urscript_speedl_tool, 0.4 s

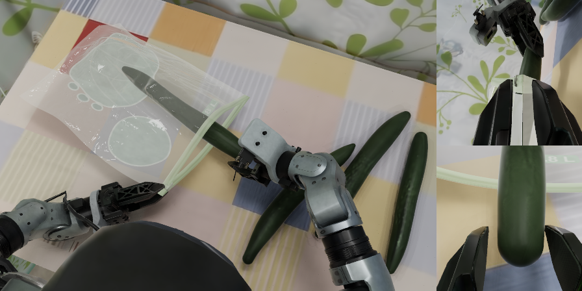R 40 638 220, -64 64 42, 56 1 83, 43. L -97 613 147, 96 -8 28, 12 98 -13, 14. Camera 690, 0 94 35, 100 0 0

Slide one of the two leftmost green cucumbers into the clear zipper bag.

speedl(in_tool([0.023, 0.004, 0.021, 0.02, 0.00, -0.01]), a=5) # right
rq_move(255) # right
speedl(in_tool([0.000, -0.001, 0.001, 0.01, 0.00, 0.00]), a=5) # left
rq_move(255) # left
